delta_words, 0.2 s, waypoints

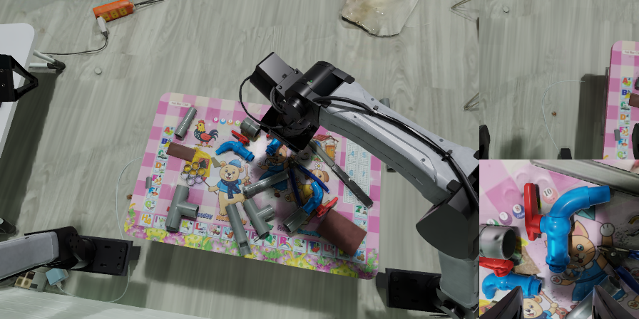R 63 634 243, -12 99 9, 80 15 -58, 48. L -421 422 271, 6 89 46, 100 -3 -8, 98. Camera 726, -5 96 29, 100 5 0

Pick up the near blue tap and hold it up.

R left 3 down 31 near 2 tipnear 1 tipright 1 close 1
